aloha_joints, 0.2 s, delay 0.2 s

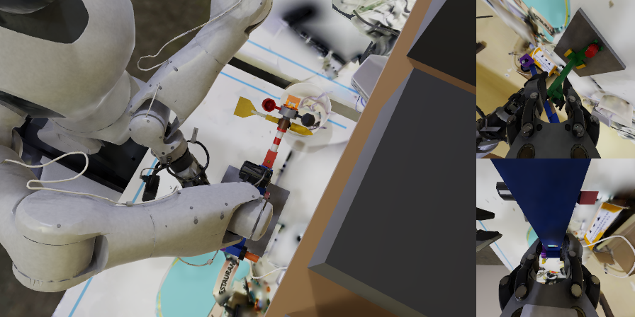R joints 36 -76 -54 -83 4 -36 37, 457 -115 193, 0 9 -100, 100 5 1, 38. L joints -7 -90 29 -110 65 -12 -71, 348 -94 175, 64 -27 -72, -35 73 -59, 27. Camera 508 -254 1199, -13 26 -96, 90 44 0
[-0.121, -1.568, 0.501, -1.919, 1.139, -0.204, -1.236, 0.22, 0.621, -1.329, -0.946, -1.454, 0.075, -0.631, 0.651, 0.32]

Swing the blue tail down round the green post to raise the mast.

[-0.121, -1.568, 0.501, -1.919, 1.139, -0.204, -1.236, 0.23, 0.525, -1.142, -0.914, -1.457, -0.132, -0.678, 0.359, 0.29]
